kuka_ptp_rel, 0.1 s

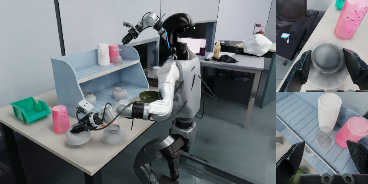R joints -124 -51 64 43 62 74 44, 401 -94 344, 59 49 -65, 64 -77 0, 76. L joints 14 52 36 3 -51 32 -10, 258 443 79, 84 29 -46, 32 -95 0, 55. Camera -343 922 528, 49 -78 -37, -85 -53 0

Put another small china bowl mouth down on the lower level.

R: GRIP(76.0)
L: PTP_REL {A1 -0.22, A2 -0.25, A3 -0.19, A4 0.10, A5 0.20, A6 -0.12, A7 0.12}
L: GRIP(37.5)
